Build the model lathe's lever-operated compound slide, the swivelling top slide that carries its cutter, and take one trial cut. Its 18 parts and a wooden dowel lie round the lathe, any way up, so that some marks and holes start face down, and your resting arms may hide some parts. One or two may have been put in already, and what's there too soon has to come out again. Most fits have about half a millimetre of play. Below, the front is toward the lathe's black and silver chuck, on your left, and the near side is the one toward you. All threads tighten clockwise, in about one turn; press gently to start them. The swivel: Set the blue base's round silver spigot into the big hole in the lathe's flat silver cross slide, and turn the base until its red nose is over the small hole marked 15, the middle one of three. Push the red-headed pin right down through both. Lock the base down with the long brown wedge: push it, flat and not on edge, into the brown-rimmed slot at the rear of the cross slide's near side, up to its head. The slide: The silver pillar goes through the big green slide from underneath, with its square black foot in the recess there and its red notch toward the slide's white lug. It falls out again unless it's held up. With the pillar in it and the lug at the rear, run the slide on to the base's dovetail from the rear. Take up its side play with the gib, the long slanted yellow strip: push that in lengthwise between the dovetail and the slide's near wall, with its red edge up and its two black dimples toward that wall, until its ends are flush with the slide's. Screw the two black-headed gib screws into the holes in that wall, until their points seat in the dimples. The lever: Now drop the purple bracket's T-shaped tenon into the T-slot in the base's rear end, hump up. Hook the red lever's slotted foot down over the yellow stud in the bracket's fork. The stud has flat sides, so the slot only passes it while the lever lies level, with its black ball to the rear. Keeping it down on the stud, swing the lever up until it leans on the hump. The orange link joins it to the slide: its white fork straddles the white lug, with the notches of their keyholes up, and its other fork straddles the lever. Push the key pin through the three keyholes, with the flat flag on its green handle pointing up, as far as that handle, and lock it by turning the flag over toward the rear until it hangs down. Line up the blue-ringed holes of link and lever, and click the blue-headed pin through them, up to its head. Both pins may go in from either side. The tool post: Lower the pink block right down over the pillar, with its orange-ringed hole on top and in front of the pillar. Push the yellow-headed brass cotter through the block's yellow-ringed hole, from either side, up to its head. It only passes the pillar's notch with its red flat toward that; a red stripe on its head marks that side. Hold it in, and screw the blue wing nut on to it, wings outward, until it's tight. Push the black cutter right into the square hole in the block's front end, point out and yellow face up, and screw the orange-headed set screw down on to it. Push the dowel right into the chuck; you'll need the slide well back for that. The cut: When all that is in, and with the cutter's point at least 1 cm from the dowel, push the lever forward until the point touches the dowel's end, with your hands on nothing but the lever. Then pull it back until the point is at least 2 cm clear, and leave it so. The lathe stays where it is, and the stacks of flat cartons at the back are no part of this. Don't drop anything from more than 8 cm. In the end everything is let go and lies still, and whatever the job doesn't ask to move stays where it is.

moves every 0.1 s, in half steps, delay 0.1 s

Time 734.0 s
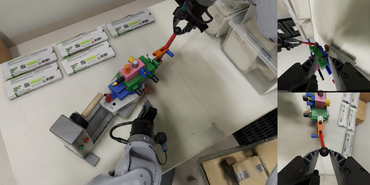C563 R527656390466594505440475576027e558563318 L501673331510539592463587467028e429640231

L496500501
L496500501
L496500501
L496500501
L496500501
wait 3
R493494495501500496490
R489488490505500493490
